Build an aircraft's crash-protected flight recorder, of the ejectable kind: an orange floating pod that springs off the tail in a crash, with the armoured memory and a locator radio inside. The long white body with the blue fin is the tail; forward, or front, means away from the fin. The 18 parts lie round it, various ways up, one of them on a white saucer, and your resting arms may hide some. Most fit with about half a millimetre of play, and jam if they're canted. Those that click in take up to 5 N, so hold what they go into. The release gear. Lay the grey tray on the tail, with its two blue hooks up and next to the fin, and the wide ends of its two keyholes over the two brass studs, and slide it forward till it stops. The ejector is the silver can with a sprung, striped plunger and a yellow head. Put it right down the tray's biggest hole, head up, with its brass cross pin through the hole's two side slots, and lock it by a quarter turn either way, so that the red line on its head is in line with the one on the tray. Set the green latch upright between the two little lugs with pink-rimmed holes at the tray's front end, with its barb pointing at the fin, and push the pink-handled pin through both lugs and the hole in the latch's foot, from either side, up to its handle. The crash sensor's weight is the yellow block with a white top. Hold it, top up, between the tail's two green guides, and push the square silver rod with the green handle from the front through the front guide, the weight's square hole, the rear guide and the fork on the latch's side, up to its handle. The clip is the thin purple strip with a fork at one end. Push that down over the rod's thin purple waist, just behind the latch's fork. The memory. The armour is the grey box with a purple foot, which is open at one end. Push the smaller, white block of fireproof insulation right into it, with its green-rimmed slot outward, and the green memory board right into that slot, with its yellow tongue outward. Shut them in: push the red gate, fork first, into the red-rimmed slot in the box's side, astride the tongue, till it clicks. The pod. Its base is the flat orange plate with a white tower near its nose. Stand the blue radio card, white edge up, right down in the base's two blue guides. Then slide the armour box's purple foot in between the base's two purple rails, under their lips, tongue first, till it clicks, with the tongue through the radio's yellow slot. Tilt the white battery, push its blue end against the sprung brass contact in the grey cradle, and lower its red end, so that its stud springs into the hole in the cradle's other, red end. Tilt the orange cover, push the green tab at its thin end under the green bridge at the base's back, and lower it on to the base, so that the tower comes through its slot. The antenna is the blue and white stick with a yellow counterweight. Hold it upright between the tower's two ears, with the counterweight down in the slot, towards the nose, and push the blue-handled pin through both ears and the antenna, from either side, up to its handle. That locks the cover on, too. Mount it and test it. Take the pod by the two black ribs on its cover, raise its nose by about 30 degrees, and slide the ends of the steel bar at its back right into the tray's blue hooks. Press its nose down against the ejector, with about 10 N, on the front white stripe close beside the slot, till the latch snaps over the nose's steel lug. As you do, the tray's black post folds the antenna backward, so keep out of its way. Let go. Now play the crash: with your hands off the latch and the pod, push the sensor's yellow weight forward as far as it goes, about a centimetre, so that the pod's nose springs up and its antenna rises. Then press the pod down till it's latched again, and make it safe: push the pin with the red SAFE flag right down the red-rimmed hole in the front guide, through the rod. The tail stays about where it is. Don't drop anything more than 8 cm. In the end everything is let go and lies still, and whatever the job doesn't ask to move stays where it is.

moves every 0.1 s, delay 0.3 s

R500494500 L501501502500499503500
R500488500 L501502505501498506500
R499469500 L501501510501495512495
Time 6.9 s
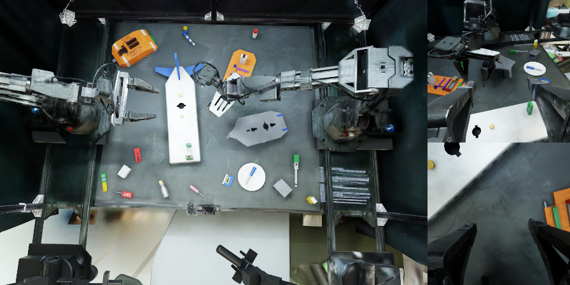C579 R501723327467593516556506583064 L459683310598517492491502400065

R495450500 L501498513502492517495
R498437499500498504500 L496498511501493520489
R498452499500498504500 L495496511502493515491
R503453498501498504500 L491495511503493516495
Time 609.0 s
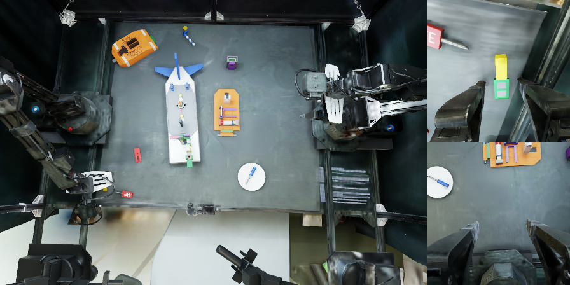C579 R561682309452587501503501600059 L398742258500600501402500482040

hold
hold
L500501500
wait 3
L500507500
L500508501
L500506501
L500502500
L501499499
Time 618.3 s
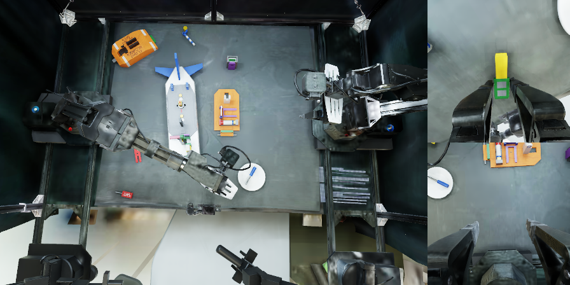C579 R561681309452587501503501600059 L497738254498600501584502446019

L504490500
L503492500
L501496499
L501498500
L501498500
hold
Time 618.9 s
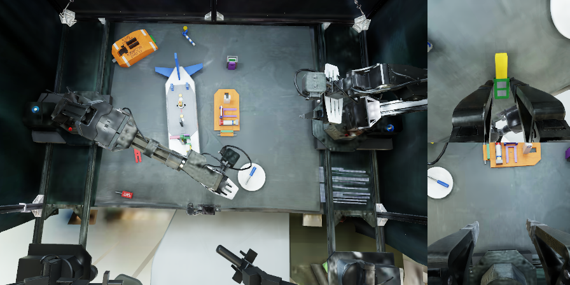C579 R561681309452587501503501600059 L498736254500600500584500446019

L501500500
L501501500
L501505500
L500509500
L499511500
L497514501
L496517501
L495519502501500503490
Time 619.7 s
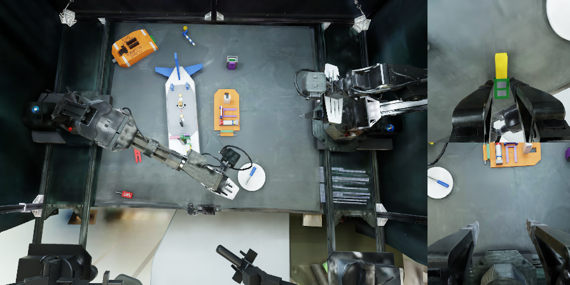C579 R561681309452587501503501600059 L499736254501600500584499446019

L495518502501499504490
L494519502501499504490
L494518502501500504490
L495515502
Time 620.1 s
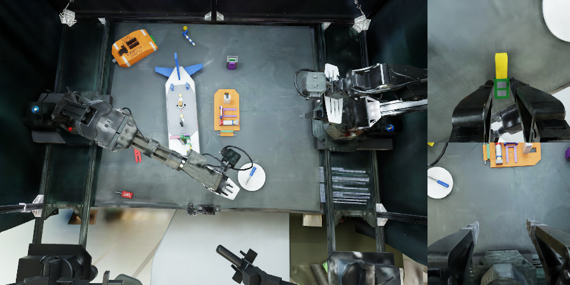C579 R561681309452587501503501600059 L500737253503600499584497446019

L494515501501500503490
L495514501
L495514501
L494514502501500503490
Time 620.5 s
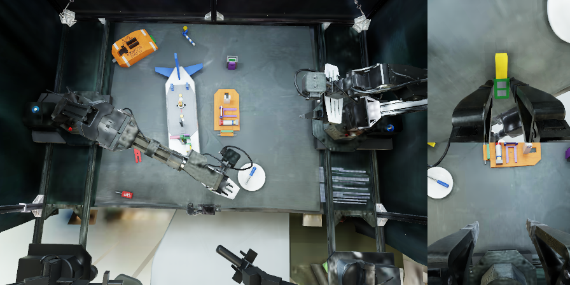C579 R561681309452587501503501600059 L500738254502600499585498447019

L494514502501500503490
L494514502501500503490
L494513502501500503490
L494513502501500503490
L494514502501500503490
L494514502501500503490
L494513502501500503490
L494513502501500503490
L494513502501500503490
L494513502501500503490
L494513502501500503490
L494513502501500503490
L495511501501500503490
L497508501
L498504501
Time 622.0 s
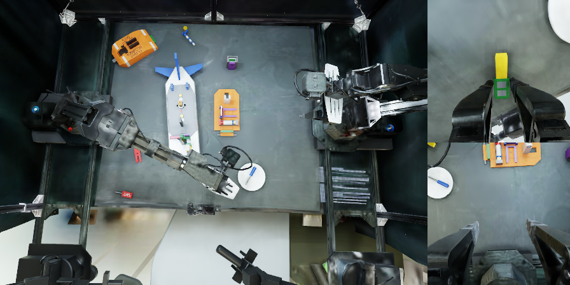C579 R561681309452587501503501600059 L499739254502600499585498447019

L499502500
hold
hold
hold
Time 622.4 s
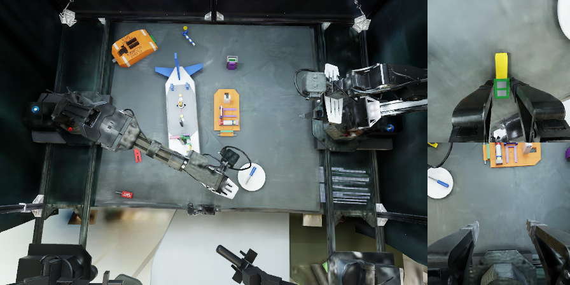C579 R561681309452587501503501600059 L499741254500600500585500447019

hold
L499504500
L500506500
L500507500
L500507500
L500505500
L500500500
hold
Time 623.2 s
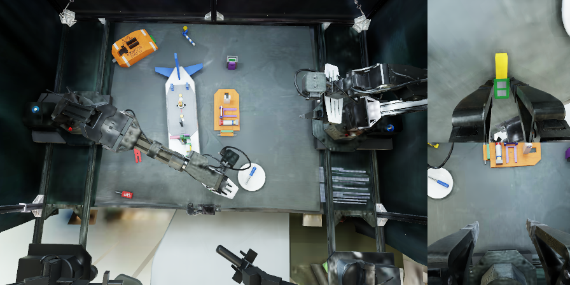C579 R561681309452587501503501600059 L498743254499600500585500447019

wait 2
R494501496501497501500 L501500500500500500520
R489503491502494502500 L501500500500500500520
R475509478505486505500 L501498500500500500516
R464515467507481507500 L501495499
R458522457508478510500 L501488499
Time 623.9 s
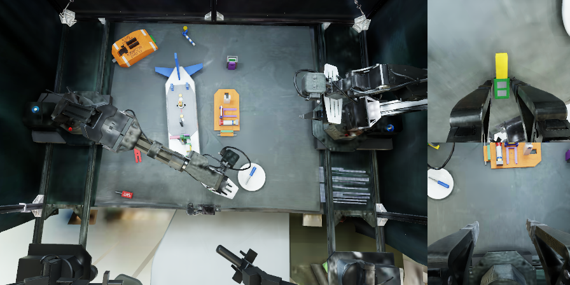C579 R560681308451587501503500600059 L499743254499600500585500447022

R457525453508477512500 L502479499
R458526451507478514496 L498463503499503497500
R460528451506479514500 L494449507498506495500
R464531450505478514491 L482439515497512493500
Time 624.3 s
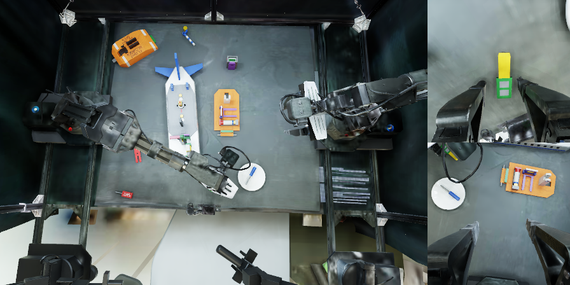C579 R546686296442581495479491597059 L498742254498600501585502447038

R467534450504478514493 L473438523497516492500
R472539453501477513488 L466440529498518491500
R478543457499476511491 L463443531498519490500
R483545469496478508489 L460447533499520490500
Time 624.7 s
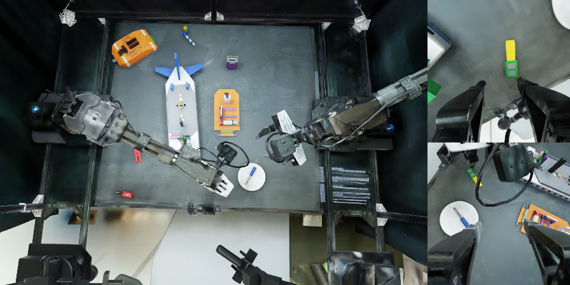C579 R531695278432571483457479588051 L493728258501600499579498438038

R485546481493481505493 L458450533500521490500
R481544498489485502495 L457454535501521489500
R479542508487486500500 L455458535502522489500
R474536515483487499500 L453462536503522488500
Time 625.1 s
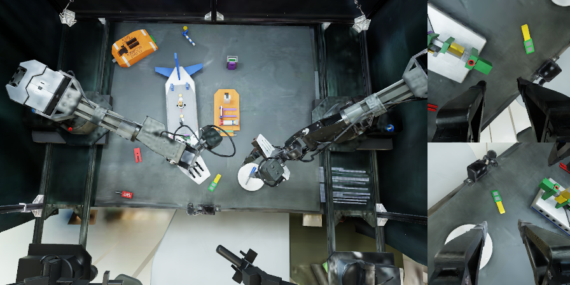C579 R522710263431562461436474572036 L480708269511599495560489421038

R468527515481488499500 L452465537504522488500
R472520511480487499500 L451470539505521488500
R478517506481486499500 L450475540506520488500
R488509501486489500500 L450482542508518489500
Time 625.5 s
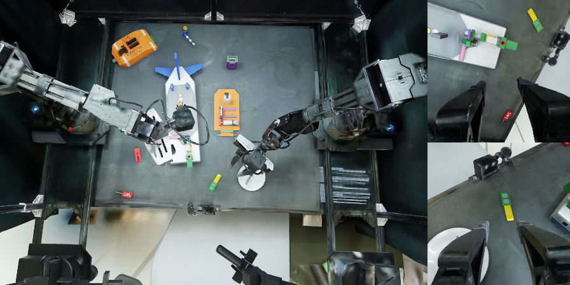C579 R514726264440554440424486563033 L464692282524597492534484407038

R494502500491493501500 L450486544510517489500
R499497500496497501500 L454495542511512490500
R499495502 L459501541510508492500
R498494503 L473506528508504496500
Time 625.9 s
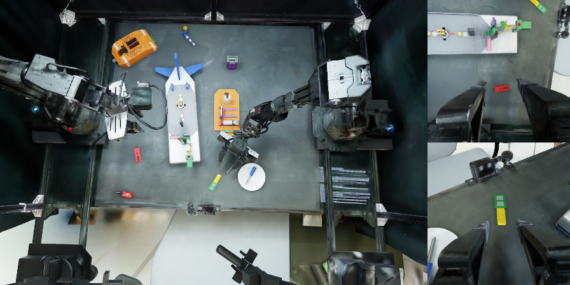C579 R506733266451541423415500553033 L445681297538592492507488401038

R498494504 L485508517505501499500
R498493504 L495507506
R498493504 L500507502
R498493504 L503506501
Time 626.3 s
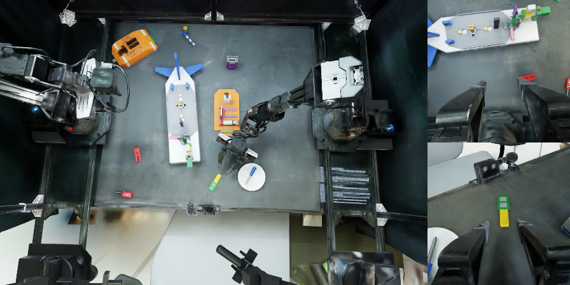C579 R507734265454539421414501551033 L432679310548587497497499400038

R498493504 L503506500
R498493504 L503506499
R498493503 L503506499
R499494501 L504505499
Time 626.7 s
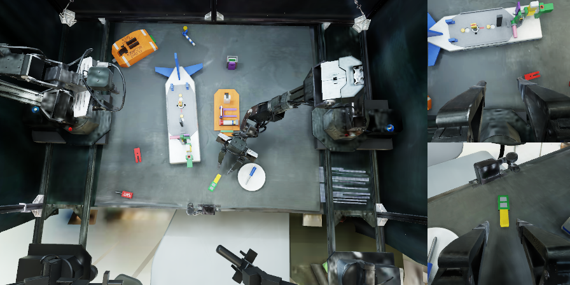C579 R507734265454539421414501551033 L431680311549587498497500400038

R500495501 L504505499
R500496500 L504505499
R501497500 L504505499
R501497500 L504505499
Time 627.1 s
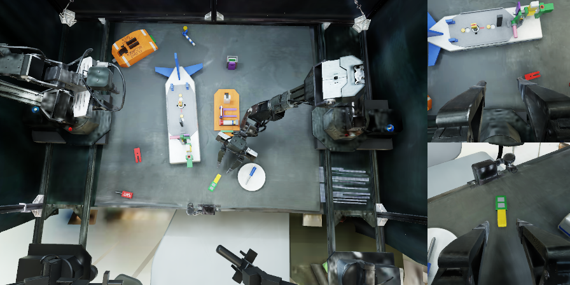C579 R506733266453539421414501552033 L431680312549587498497500400038

R501497500 L504505499
R501497500 L503505499
R501498500 L502503500
R501498500 L501502499
hold
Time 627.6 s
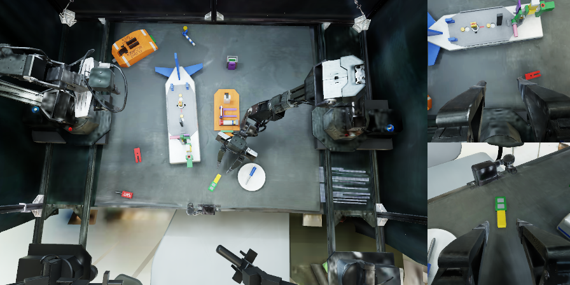C579 R506733266453538421414501552033 L431680312548588499497500400038

L501502499
hold
hold
hold
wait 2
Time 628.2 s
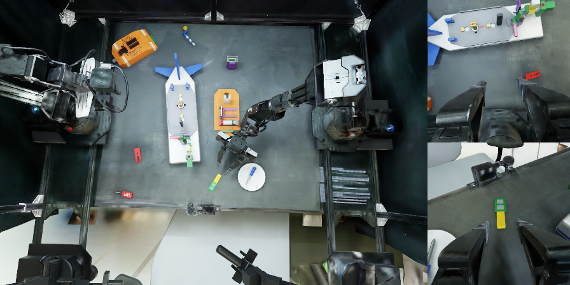C579 R506732266452538421414500552033 L431681311548588499496500400038

hold
hold
hold
R499502498
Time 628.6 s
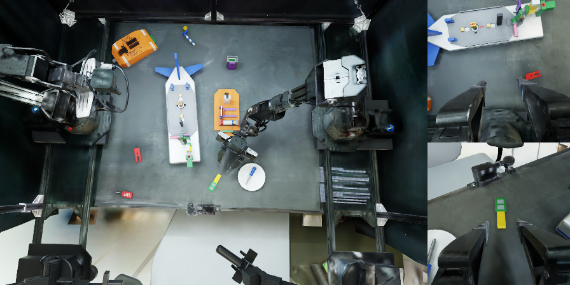C579 R506732266452538421414500552033 L431681311547588499496500400038

R498505496
R496512493
R496518489
R495518487
R495516488
R495514491
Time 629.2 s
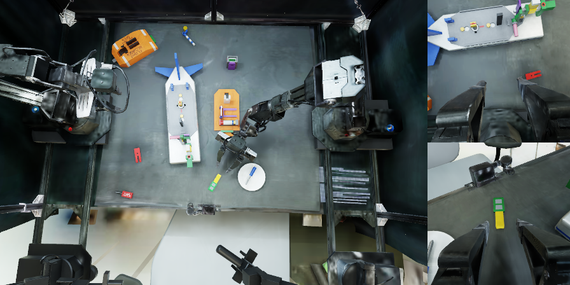C579 R505733266451538421415501553033 L431681311547588499496501400038

R496513492
R495512492
R496513492
R497511492
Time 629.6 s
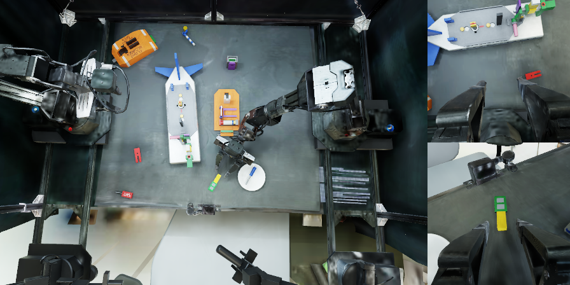C579 R504737263451538421415502553033 L431681311547588499496501400038

R498510493
R498509494
R498508495
R499507495
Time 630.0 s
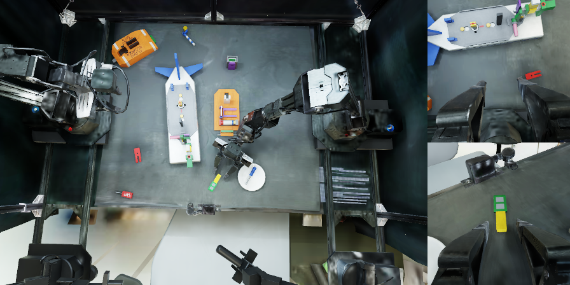C579 R503739262451538421415502553033 L431681311547588499496501400038

R499506496
R500506496
R500506496
R500506496
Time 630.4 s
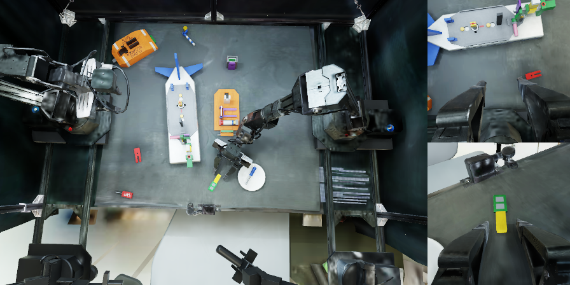C579 R503740261451538421415502553033 L431681311547588499496501400038

R500506496
R500506496
R499504497
R500503498
R501503498
R501503499
R501503499
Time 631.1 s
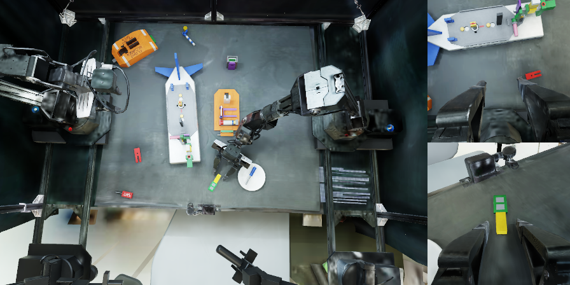C579 R502740261452538421415501553033 L431681311547588499496501400038

R501503499
R501503499
R501503499
R502503499
R501503499
R501502499
R502503500
R502503499
R502503500
R502503499
R502503499
R502503499
R502503499
R502503499
R502504499
R502503499
R502503499
R502503499
R502503499
R502503499
R502503499500500500467
R502503499500500500467
R501503502501501499481
R500503504
R500503505
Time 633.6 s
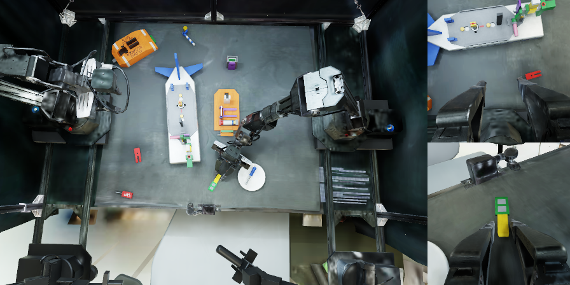C579 R502740260452537420415500552019 L431681311547588499496501400038

R500503506
R500502506
R500502506
R500502505
R500501505
R500500500500500500500
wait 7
R499500501500500500532
R499500501500500500532
R500500500500500500523
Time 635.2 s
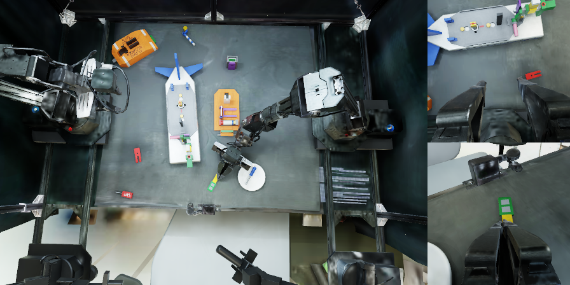C579 R502740259452537420414500551000 L431681311547588499496501400038

R500500500500500500505
hold
hold
hold
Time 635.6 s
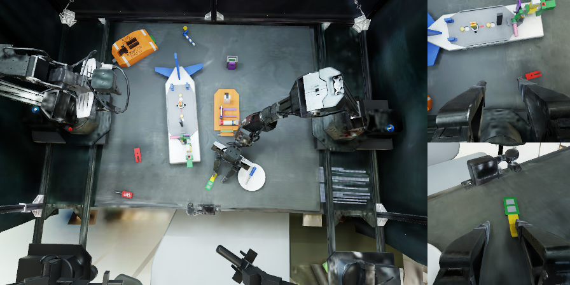C579 R502740259452537420414500552032 L431681311547588499496501400038

R502497502
R503495504
R506487508
R508480513
R508474516
R508472516
R507478511
